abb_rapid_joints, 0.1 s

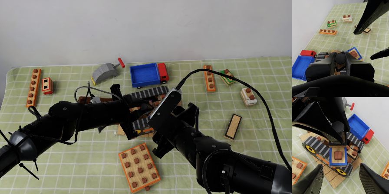R joints 62 79 -52 -54 36 47, 260 -21 209, 68 33 -66, 68 -62 39, 51. L joints -25 81 -47 -81 29 -66, 300 29 209, 44 -74 -52, -90 -35 -25, 16. Camera 13 -3 711, 54 5 -84, 1 -100 -5
T_ROB_R: MoveAbsJ [61.9,79.3,-52.0,-54.3,35.8,46.6], vmax, fine, tool0;
T_ROB_R: g_MoveTo 51.0;
T_ROB_L: MoveAbsJ [-24.5,80.9,-47.5,-80.6,29.3,-66.2], vmax, fine, tool0;
T_ROB_L: g_MoveTo 15.7;

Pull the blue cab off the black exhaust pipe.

T_ROB_R: MoveAbsJ [61.1,80.7,-51.8,-55.8,34.0,48.4], vmax, fine, tool0;
T_ROB_R: g_MoveTo 49.6;
T_ROB_L: g_MoveTo 0.0;
